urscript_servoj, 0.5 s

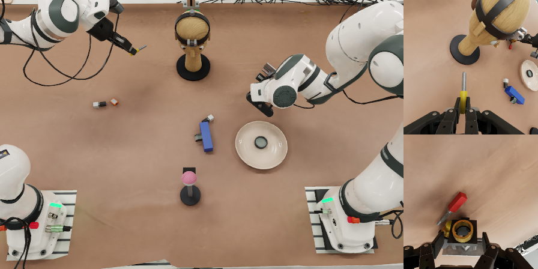R joints 24 18 3 -138 -118 153 -1, 492 -316 44, 64 -9 -76, 52 78 34, 67. L joints 40 21 -63 -124 -24 143 38, 531 215 213, 0 -57 -82, -65 -62 44, 13. Camera -202 -9 1072, 42 -2 -91, -3 -100 1
servoj([0.4189, 0.3221, 0.0487, -2.4073, -2.0536, 2.6763, -0.0188]) # right
rq_move(63) # right
servoj([0.6921, 0.3590, -1.0967, -2.1638, -0.4159, 2.5009, 0.6675]) # left
rq_move(219) # left

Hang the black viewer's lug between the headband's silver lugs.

servoj([0.4125, 0.3158, 0.0578, -2.4117, -2.0552, 2.6770, -0.0186]) # right
rq_move(76) # right
rq_move(254) # left
